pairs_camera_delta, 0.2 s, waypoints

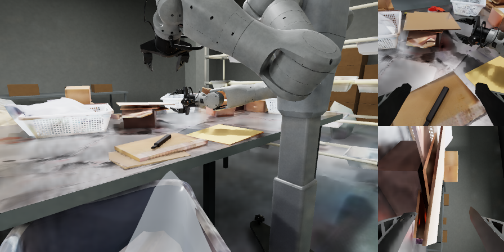R -102 -134 1181, -90 -1 44, -8 -98 -19, 71. L -83 -192 711, -18 39 90, 97 -9 23, 82. Camera 266, -2 -98 -21

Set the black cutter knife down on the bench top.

R: position x=+25 y=-10 z=-2 rotation rx=+0.0 ry=-0.3 rz=-0.1 grip=+1
